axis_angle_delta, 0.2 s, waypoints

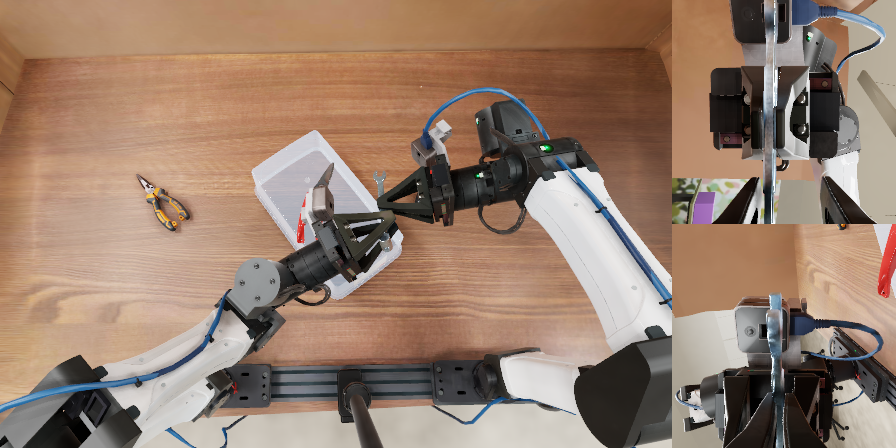R 257 -47 270, -9 97 -25, -11 -25 -96, 5. L 222 -44 283, 43 -88 20, 11 27 96, 31. Camera 62 30 788, 31 -1 -95, -2 -100 0

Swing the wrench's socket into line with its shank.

right position: 0.4 0.0 0.1; rotation: 0.11 -0.29 -0.95 0.6; gripper: 0.0
left position: -0.3 -0.2 -0.1; rotation: 0.17 0.02 -0.98 0.9; gripper: 6.4
